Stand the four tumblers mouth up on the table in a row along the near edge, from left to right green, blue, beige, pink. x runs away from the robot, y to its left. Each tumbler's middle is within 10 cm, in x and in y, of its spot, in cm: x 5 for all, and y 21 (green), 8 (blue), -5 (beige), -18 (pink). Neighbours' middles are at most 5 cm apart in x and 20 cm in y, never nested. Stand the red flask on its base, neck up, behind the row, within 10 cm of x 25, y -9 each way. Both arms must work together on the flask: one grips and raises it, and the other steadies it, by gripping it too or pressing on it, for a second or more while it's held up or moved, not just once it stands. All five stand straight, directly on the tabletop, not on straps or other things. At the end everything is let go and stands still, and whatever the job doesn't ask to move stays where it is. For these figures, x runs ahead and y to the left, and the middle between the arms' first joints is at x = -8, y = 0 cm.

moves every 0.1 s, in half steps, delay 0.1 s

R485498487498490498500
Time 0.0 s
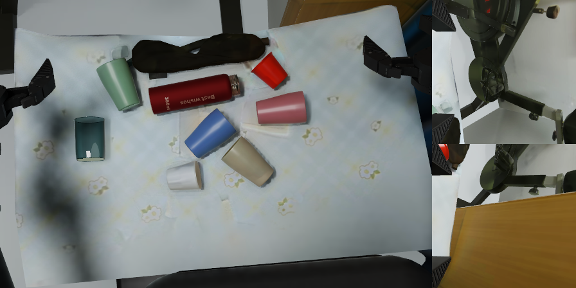C581 R580696340469561573593504537108e587649208 L415694327516559579598499481108e436653197

R470498474496482496500
R457506459495472492500
R447514448493464489500e573472485
R447522446495462488500e577468487
R451530447495462488500
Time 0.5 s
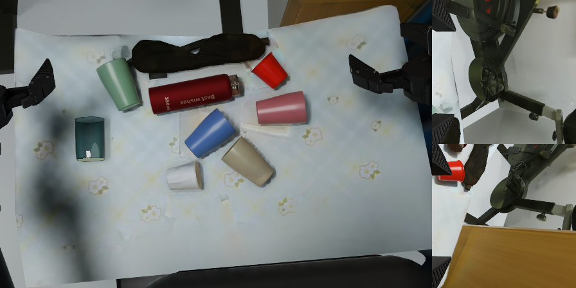C581 R571696332458565563583501556108e595646206 L415694327516559579598499481108e436653197

R464526462494476494500
R470528466497476492500
R460534461499470490500
R470530466499478492500
R470534466499476492500
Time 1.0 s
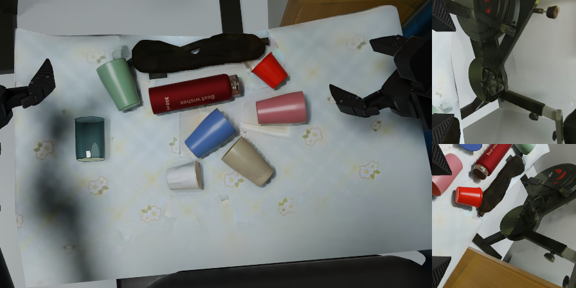C581 R561703323449570549567496575108e605642206 L415694327516559579598499481108e436653197

R462542461499466490500
R474534472499476492500
R477532478501478492500
R472540474501468490500
R470550470501462488500
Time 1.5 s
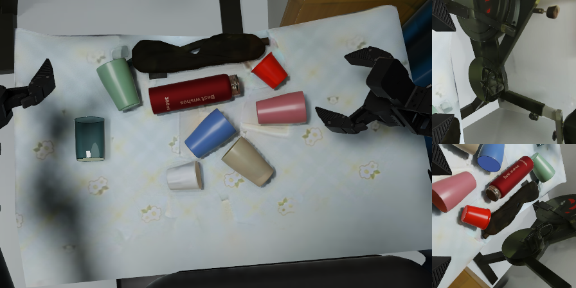C581 R553711315444574537547492588108e609640209 L415694327516559579598499481108e436653197

R474548476503462488500
R485528487503478492500
R489526491503478492500
R487528491505472492500
R492524493503478492500
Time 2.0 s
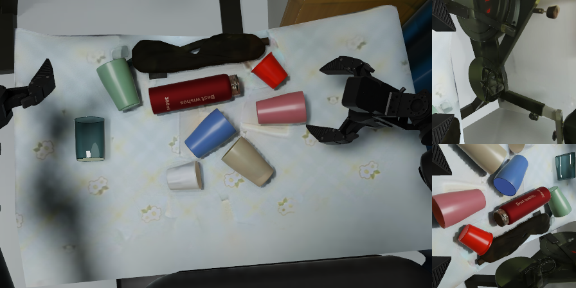C581 R548720310442578524521487597108e612638216 L415694327516559579598499481108e436653197

R494522498504478494500
R492520497506476494500
R498522498505478492500
R498512500502486496500
R500510502502488496500
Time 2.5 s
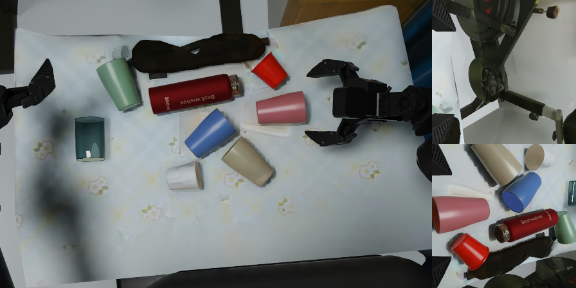C581 R546725309442580516502482598108e612638223 L415694327516559579598499481108e436653197

R500514500502486496500
R498514502504482496500
R500516502504482496500
R500512502502486496500
R502506502500494498500
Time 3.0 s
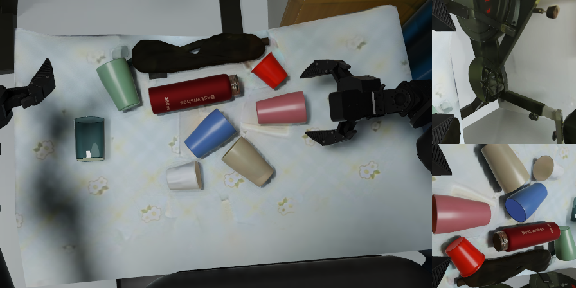C581 R545729309443581510488480597108e611638229 L415694327516559579598499481108e436653197

hold
hold
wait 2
R492526499
R482552501
R478562503
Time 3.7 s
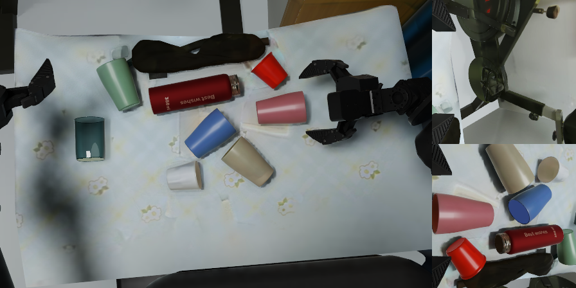C581 R545732310443582509486479597108e610639231 L415694327516559579598499481108e436653197

R479556509
R487540511
R489528509
R494514506502502500460
R496504502502502500460
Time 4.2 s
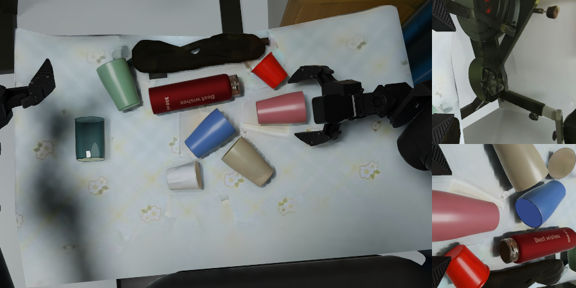C581 R541743311443582510487479597106e602642237 L415694327516559579598499481108e436653197

R498500498500500500460
R500502498500500500474
R500502500500500500490
R500502500500500498495
R500502500500500498495
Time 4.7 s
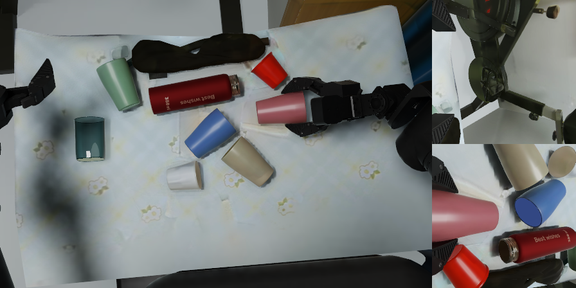C581 R541743311443582510487479597067e602642237 L415694327516559579598499481108e436653197

hold
R500488494498500500506
R501474490
R505454488503494490500
R507442482505488478500
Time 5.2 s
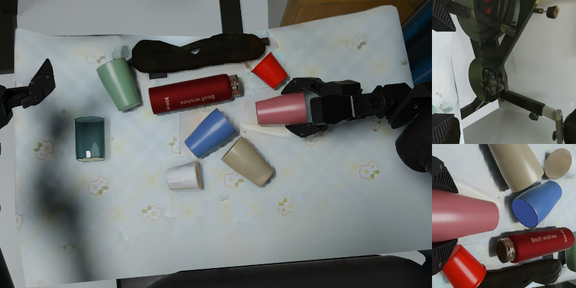C581 R541740310445583509486480597067e604642234 L415694327516559579598499481108e436653197

R504432476508482472500
R504430470508482468500
R501458480505488482500
R493482491502496496500
hold
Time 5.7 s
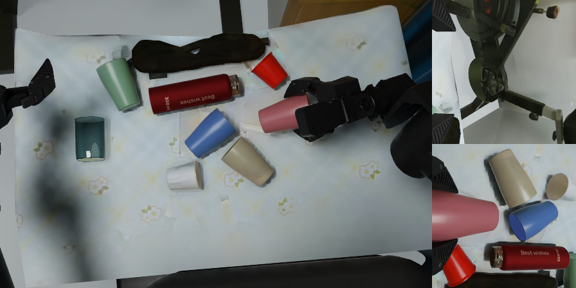C581 R542727305461592508471480594067e611638229 L415694327516559579598499481108e436653197

hold
hold
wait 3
R503488490500496494500 L527498490498508500500
R505474480501492488500 L551498479496516502500
R502470474505490486500 L568500472494522502500
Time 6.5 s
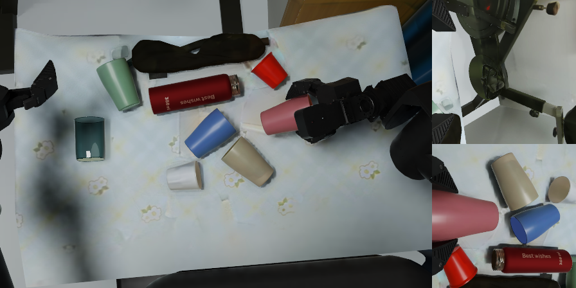C581 R543726304464593507469481593067e612638228 L419694326518560578597499478108e435653196

R502474474505490484500 L570502471494526502500e456482473
R502480472503492486500 L564504472494526504500e449480477
R502482474505492486500 L562510470494524506500
R504484470505492484500 L572510471494526502500
R500484468503490486500 L572510471494526502500
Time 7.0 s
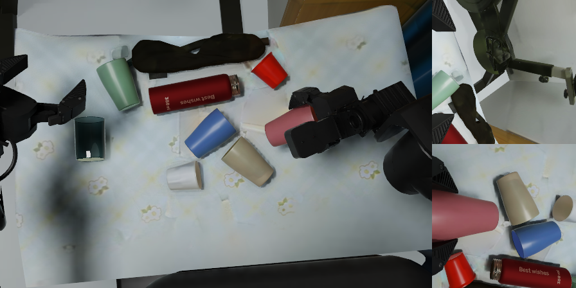C581 R545720298477597509460482590067e615636226 L435695319533564569591500458108e427650191

R500488468505490486500 L568510470494526504500
R504490468505492484500 L570510469494526504500
R502492462505492486500 L570512471494526504500
R499494478503494492500 L543508483498514502500
R502498476503494492500 L543510483498514504500
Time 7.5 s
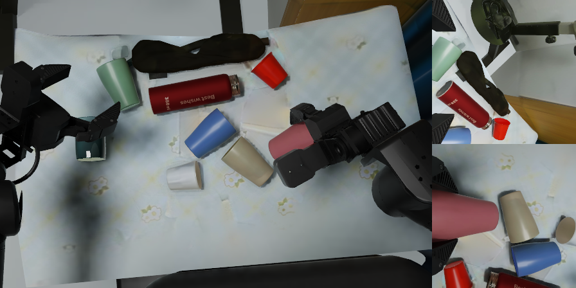C581 R546718290489599512451484586067e616635224 L452697312545568558580499439108e423648191

R506496476505494488500 L556512476496522504500
R502496464505492486500 L572514469494528504500
R502498464505492484500 L568516472496526506500
R502500462505492484500 L572518473496526506500
R500500464507492486500 L568516472496526504500
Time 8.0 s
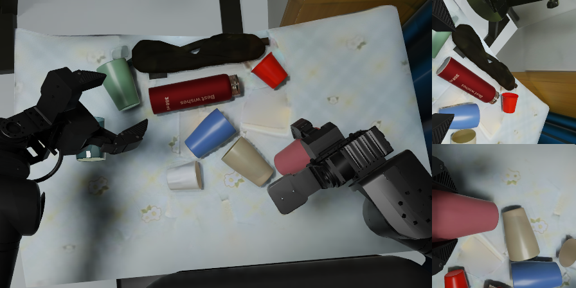C581 R548717284501599517444487582067e616635221 L466701306552572546567500425108e420647194

R498502462507492486500 L566518472496526504500
R501504460507492486500 L564522472498528506500
R498504462505492488500 L562520476498526506500
R500506462505492486500 L560520476498526506500
R500508464507492484500 L564522474498528506500
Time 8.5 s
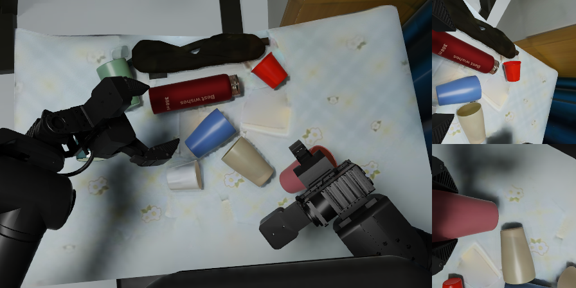C581 R550717276513596524437489577067e615636217 L482705299558576531548500412108e418647200

R500510466505494486500 L552520477498524506500
R502512466507492486500 L552522477498526506500
R504514466511492483500 L556526476497532508500
R500514466507494488500 L545518481498524506500
R498514466507494488500 L545518485500524506500
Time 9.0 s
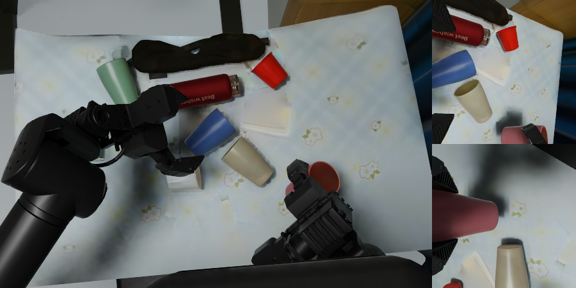C581 R551719268524591533431492572067e611639212 L496711293559580515526500403108e419648210

R504514470511492483500 L551526479499532508500
R503522460511490479500 L558530476497538510500
R502522464513490479500e467510452 L551530479499538510500
R502522468513490481500e465508448 L545528483501538510500
R504524468513490481500 L539528483501538510500
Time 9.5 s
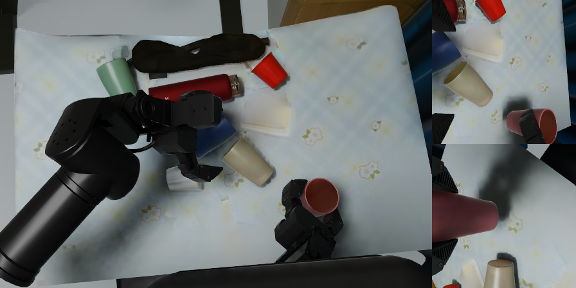C581 R552722262535581547424496565067e605641204 L508718287554584498496500400108e423649223

R504522474515490481500 L533526486501538510500
R501522478515490481500 L527526490501538510500
R499526480515492483500e455508459 L520524493503536508500
R499530484515494487500e453506459 L516522495503534508500
R503524482509498491500 L508516497502522506500
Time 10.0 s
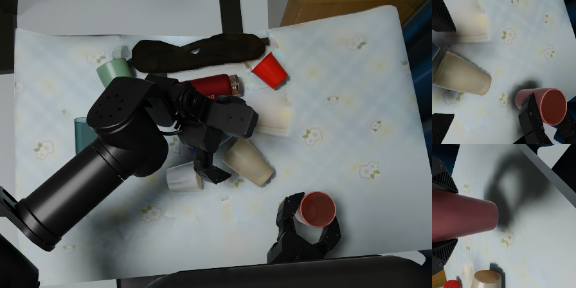C581 R553727257542567561418499558067e597643196 L515724284544588483464500407108e430647235

R505520492 L506512498502520506500
R500518500 L504512496504524506500
R500516502 L508510499504524504500
R498510504 L502506500502514504500
R498506504 L500508500502514504500
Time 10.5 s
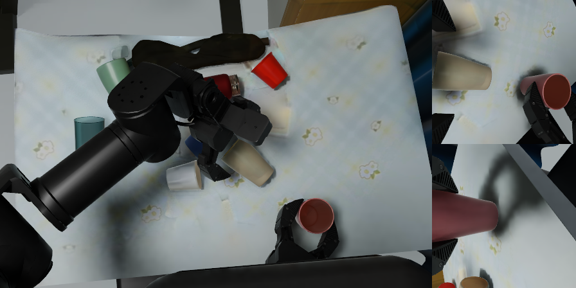C581 R553731255544564563418500557067e592644193 L517727283536590477447500415108e435646243

R498508504 L502512498504520504500
R500508504 L504516498504524504500
R500508504e494500494 L502510500502516504500
R500506502 L500504502502506502500
R500504498 Le495494510
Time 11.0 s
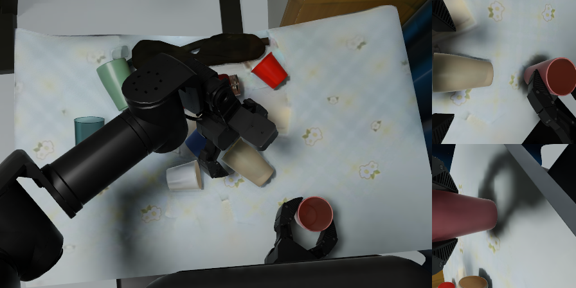C581 R553732256544563564418499557067e591644193 L517729283530592474435500424108e439644247

R500504498 Le495494508
R500504498 L496502502
R500504498
R500504498
R500504498
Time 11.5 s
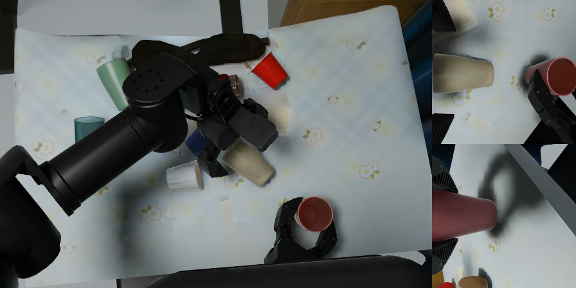C581 R553733256544563564418499557066e590644192 L517729283530592475435500424108e439643248

hold
hold
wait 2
R500500498498500500540 L502528496
R500500498498500500540 L505558492500502500500
R500494502500500500534 L507568486
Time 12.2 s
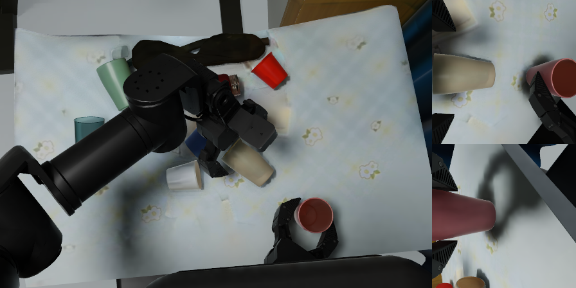C581 R553733256544564563418500557082e590644192 L517733283531592475435501424108e440643248

R502492502500500500517 L507564488
R506478504500500500505 L504546494
R510464507 L502534496
R520446507 L502516500500500502460
R528436506 L502504498500500502460
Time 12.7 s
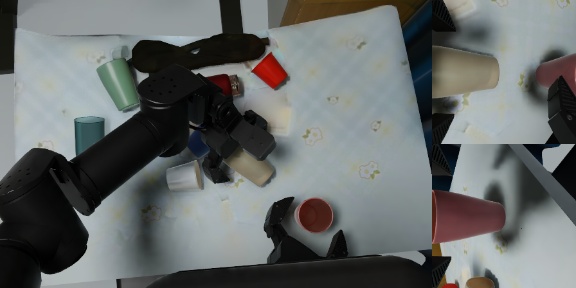C581 R555728257544564563418501558108e595642192 L519745281530592474434500424107e448644250

R536446498495496508500e569458484 L504498500500502500460
R538458495489494513500e579448487 L504498498500502498469e499492510
R545474485485496515500 L502500498500500500486e497492512
R539484485485494517500 L496502502500502502494
R535494482485494519500 L500488496500500500494
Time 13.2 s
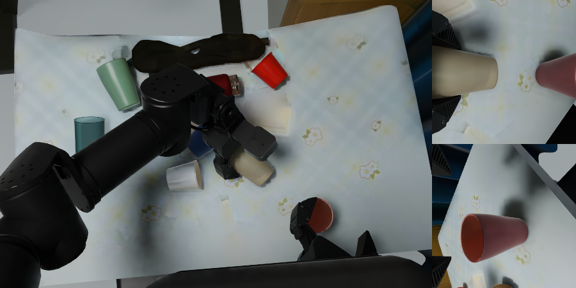C581 R563718255536573558416497555108e612632192 L519746281530592474434500425066e448643251

R535498482487494519500 L501474492500498500494
R529500484487494517500 L505458484504508502504
R523500487487496513500 L507452482508516507500
R514498493491498511500 L511456481508516507500
R508496497493498510500 L507466482506512504500
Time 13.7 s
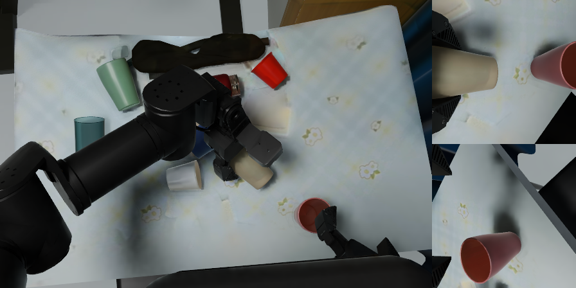C581 R570719251522584550415491552108e626620198 L518738279524594476430500429066e442643250

R506496496495498508500 L505474482506510504500
R502494500498498506500 L503480484506510504500
R502496498496498504500 L505484484504510502500
R500496500496498504500 L503486486502508502500
R500496500498498504500 L501488486502506502500
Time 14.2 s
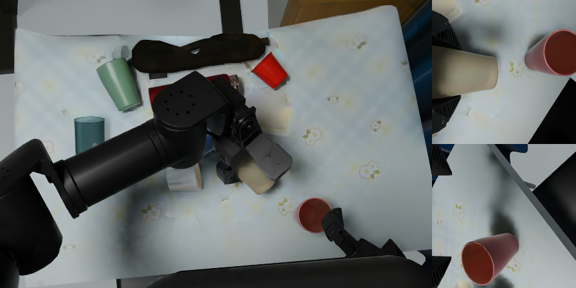C581 R572719250516587546415489551108e631616201 L519732277518596480424500435066e440643249

R500496500498500504500 L503488486502506502500
R502498498496500504500 L501488484502506502500
L503494488
R500496502 L501500490e497490512
R498496500 L501502492e499492512
